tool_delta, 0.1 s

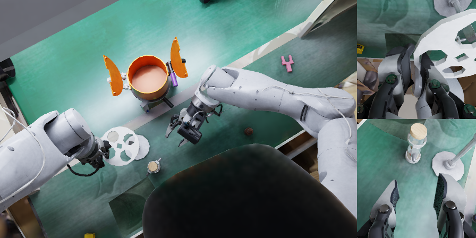R -17 925 111, -58 46 -68, -81 -19 56, 49. L -228 844 51, 10 98 -15, 81 0 58, 7. Camera 1037, 0 98 19, 100 0 0

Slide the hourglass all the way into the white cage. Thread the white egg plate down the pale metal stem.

R486504480509495491501 L497525507499499501493
